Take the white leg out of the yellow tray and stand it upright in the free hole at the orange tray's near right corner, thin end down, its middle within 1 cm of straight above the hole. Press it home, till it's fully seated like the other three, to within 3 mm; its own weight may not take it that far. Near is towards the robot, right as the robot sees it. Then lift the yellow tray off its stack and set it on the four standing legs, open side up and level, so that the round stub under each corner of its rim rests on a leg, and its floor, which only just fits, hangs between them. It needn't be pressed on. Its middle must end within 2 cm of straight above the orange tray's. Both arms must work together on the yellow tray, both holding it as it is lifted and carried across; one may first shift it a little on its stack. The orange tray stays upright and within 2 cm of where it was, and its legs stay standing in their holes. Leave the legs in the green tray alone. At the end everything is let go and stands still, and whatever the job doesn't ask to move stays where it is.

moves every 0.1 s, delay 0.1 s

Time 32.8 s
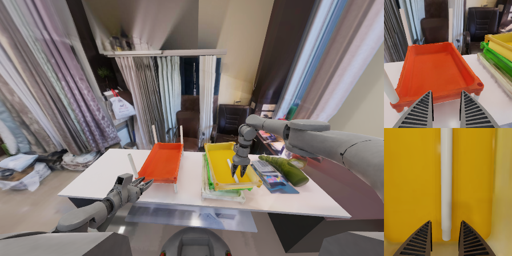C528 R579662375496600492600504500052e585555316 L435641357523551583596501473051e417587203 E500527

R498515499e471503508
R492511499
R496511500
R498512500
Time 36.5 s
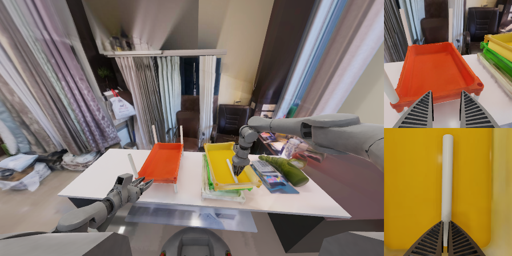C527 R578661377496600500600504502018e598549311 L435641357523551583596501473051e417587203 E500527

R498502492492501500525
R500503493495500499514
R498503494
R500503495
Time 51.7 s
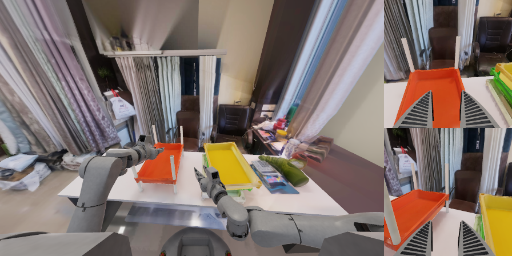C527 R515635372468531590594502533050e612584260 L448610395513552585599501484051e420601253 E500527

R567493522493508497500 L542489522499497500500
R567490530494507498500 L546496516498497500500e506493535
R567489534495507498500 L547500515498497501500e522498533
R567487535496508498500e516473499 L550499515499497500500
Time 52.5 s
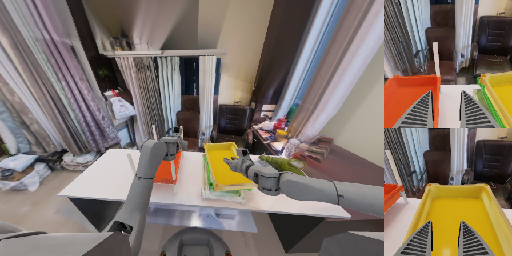C527 R565634391487551585599504513050e627563258 L486610408506554584600501492051e441601276 E500527

R556503536498504500500 L555524512499496497500e528496510
R551506535498503500500 L553530511499496497500
R542509532498502501500 L548535509499496497500
R535511531499501502500e492516509 L546537508499496496500
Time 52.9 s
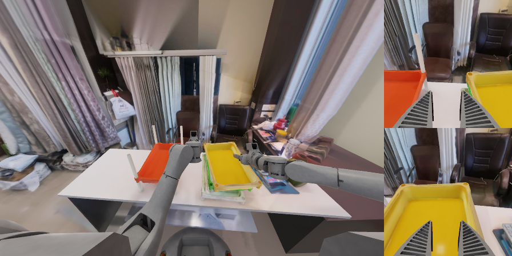C527 R587638403490555583600504509050e627560261 L508620412504555583600498497051e453599280 E500527

R530513529500500503500e489520509 L543538507500496497500
R528528519498500503500 L543538506500496497500
R524521519 L537533506499496497500
R521510521500500501500 L533527506499497497500
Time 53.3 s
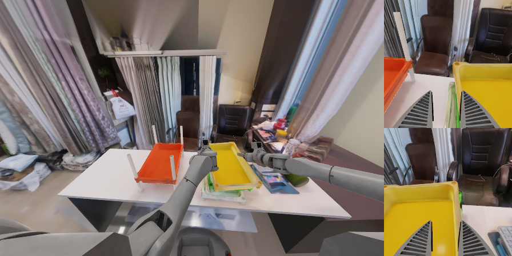C527 R599644413488556582599508508050e624566265 L525637414502556583600494502051e463596282 E500527

R514506517 L525518505
R511504513500500501500 L520512504501499499500
R505500508 L511504503
R502497505 L505499502e499496508
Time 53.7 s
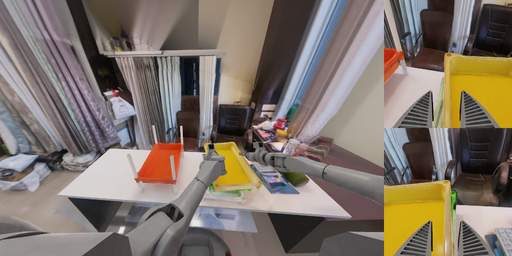C527 R604648418487556582599510508050e621569269 L533645415501557582600492505051e469592286 E500527

R500497503 L501497501e496498506
R500497503 L497499502
R500497503
R500497503
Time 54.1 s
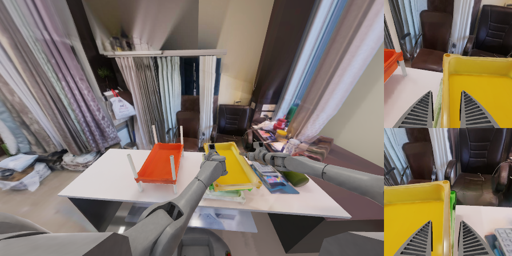C527 R605648419487556582599510508050e621569269 L534644415501556583600492505051e469591287 E500527

R500498502
hold
hold
hold
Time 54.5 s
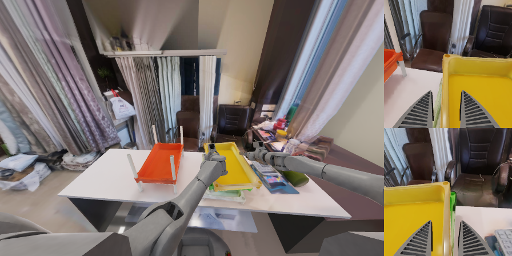C527 R605647419487556582599510509050e621570269 L534644415501556583600492505051e469591287 E500527

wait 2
R499507501501499500500 L500510500
R498514501 L500519500
R498520501501500500500 L500523500
R498523500 L500522501
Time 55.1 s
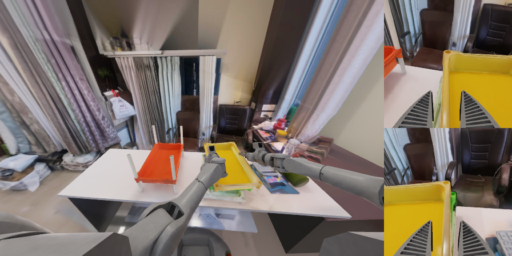C527 R605650420487555583599509510050e619571270 L534649415501557582599491505051e469591288 E500527

R498523499 L501519502e499493511
R499520499 L501516502e499492512
R499513498500500501460 L495509503500499500460
R499506498500500501460 L497503502500499500460
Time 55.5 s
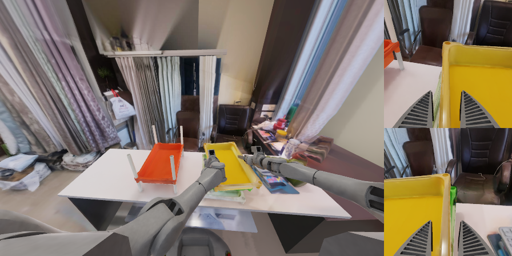C527 R604657420487554583599509510041e616575271 L534656415501556583599491505042e469589291 E500527

R500503498500500500468 L500500501500500500468
R500503498500500500480 L500500500500500500478
R500503498500500500480 L500500500500500500478
R500503498500500500480 L500500500500500500478
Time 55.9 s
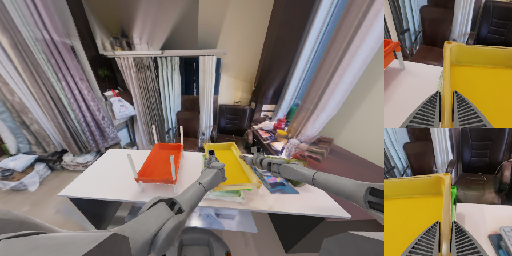C527 R604658420486554583599510510020e616576271 L534656416501556583599491505022e469589291 E500527

R500503498
R500503499
R500502499
R500502499
R501502499
R501502499
R500502499
R500502499
R501502499
R501502499
R500502499
R500502499
R501502499
R501491499 L500490500
R500481499 L500480500
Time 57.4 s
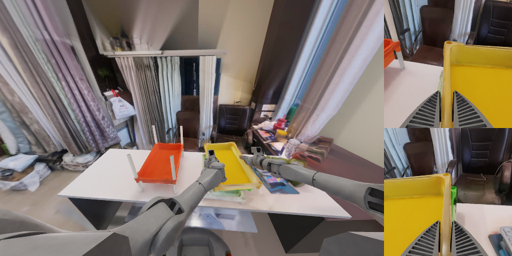C527 R604657420486554583599510510020e616575270 L534656415500557582599491505022e469589291 E500527

R499472500 L499471501
R498468500 L497468502
R491462502 L490462503
R484459503 L484459504
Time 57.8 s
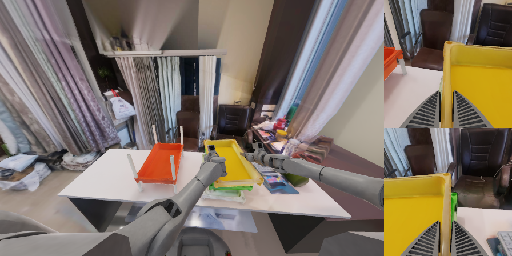C527 R603647420487554583599510510020e620570269 L533645415500557582600492505022e466591290 E500527

R478456503499501500490 L478456505500501500490
R475455503 L475456506
R474454505e500496506 L474455506
R474454505e498499508 L474455506
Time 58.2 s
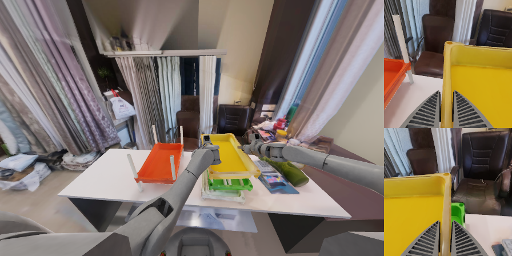C527 R594630421487555583599510509020e623565271 L524628417501557582600491504022e461592290 E500527

R473460502 L473458505
R473459503500501500490 L473457505500501501490
R471455505 L471454507e504496505
R470455506 L470455507e507495506
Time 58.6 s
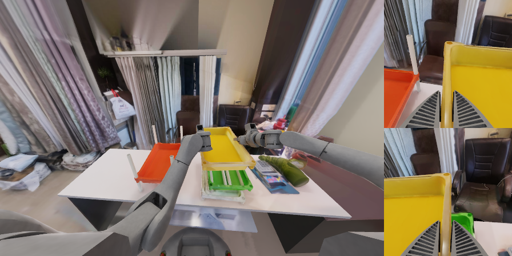C527 R583614422488555583599510508020e621564275 L513612419502558582600492503022e458591292 E500527

R467458506501501500490 L468459507500501500490
R463461507e481507528 L464462509
R458467508501501500490e475511531 L459468510
R454474508 L455474510501501501490
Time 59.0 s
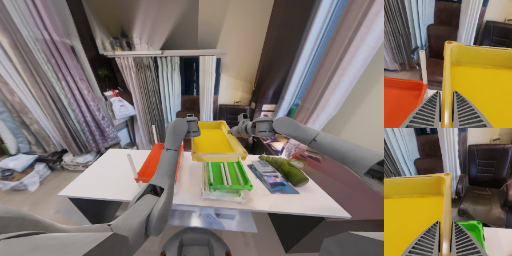C527 R570600424489555583599510507020e616565284 L500597422503558581600491502022e457589295 E500527

R451480508500501501490 L452481510
R450484508 L451486510
R449490508501501501490 L449492511501501501490
R447492508501501500490 L447495512
